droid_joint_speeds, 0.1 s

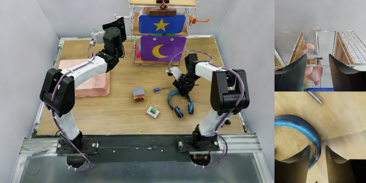R joints 4 98 57 -41 -14 -50, 290 -272 25, 11 25 -96, 81 -58 -5, 31. L joints -34 105 80 26 -40 -90, 518 66 326, 99 12 0, 0 1 100, 46. Camera -167 -19 861, 49 2 -87, -1 -100 -2

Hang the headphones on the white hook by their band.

[0.00, 0.00, -0.01, 0.01, 0.00, 0.00, 0.63, 0.00, 0.00, 0.00, 0.00, 0.00, 0.00, 0.44]
